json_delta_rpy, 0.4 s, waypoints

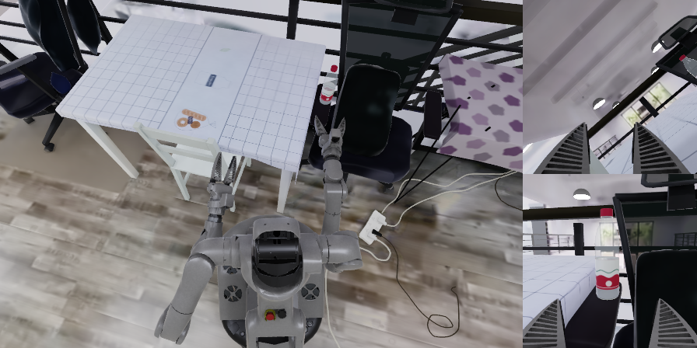R 653 -292 14, 99 -11 -10, -11 -99 -1, 119. L 412 181 75, 90 -20 38, 8 -79 -60, 59. Camera -194 39 1053, 47 0 -88, -2 -100 -1

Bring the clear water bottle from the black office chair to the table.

{"right": {"position": {"x": 82.5, "y": -2.5, "z": 26.4}, "rotation": {"roll": 0.0, "pitch": 0.9, "yaw": -1.3}}, "left": {"position": {"x": -7.2, "y": -58.2, "z": 74.0}, "rotation": {"roll": 18.7, "pitch": -6.5, "yaw": 1.9}}}
